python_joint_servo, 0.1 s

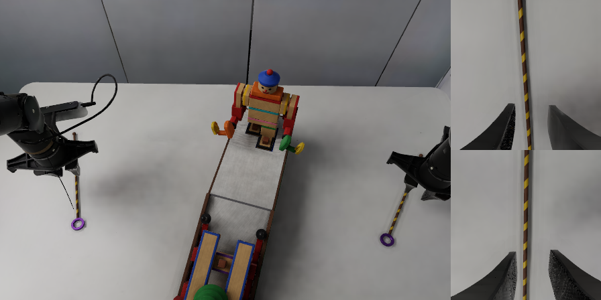R joints -12 98 -50 -7 39 26, 299 -389 65, 13 -11 -99, -55 -84 2, 27. L joints 7 104 -58 -1 40 -10, 340 350 64, 15 4 -99, 31 -95 1, 26. Camera -35 5 665, 58 1 -81, 1 -100 0
right.servo_j([-0.210, 1.702, -0.878, -0.118, 0.680, 0.453])
right.gripper.move(0.027)
left.servo_j([0.117, 1.812, -1.008, -0.018, 0.705, -0.167])
left.gripper.move(0.026)

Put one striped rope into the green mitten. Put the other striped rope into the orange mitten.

right.servo_j([-0.213, 1.736, -0.861, -0.103, 0.624, 0.466])
right.gripper.move(0.026)
left.servo_j([0.115, 1.838, -0.994, 0.010, 0.664, -0.187])
